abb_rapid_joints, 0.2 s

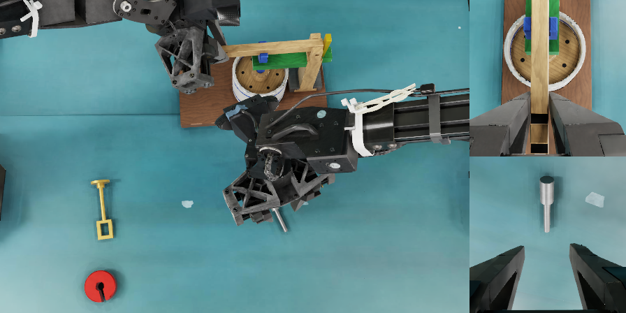R joints -4 22 8 15 68 55, -22 -67 63, -23 -11 -97, 42 -91 0, 31. L joints 28 9 17 -23 33 39, 195 22 148, 6 -57 -82, -100 -9 -1, 11. Camera -157 4 837, 27 0 -96, 0 -100 0
T_ROB_R: MoveAbsJ [-4.1,22.4,8.2,14.7,67.7,54.6], vmax, fine, tool0;
T_ROB_R: g_MoveTo 31.2;
T_ROB_L: MoveAbsJ [27.7,8.7,17.1,-23.5,33.2,39.2], vmax, fine, tool0;
T_ROB_L: g_MoveTo 10.8;

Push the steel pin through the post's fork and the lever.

T_ROB_R: MoveAbsJ [-4.2,22.5,8.2,14.7,67.4,54.5], vmax, fine, tool0;
T_ROB_R: g_MoveTo 31.5;
T_ROB_L: g_MoveTo 0.0;
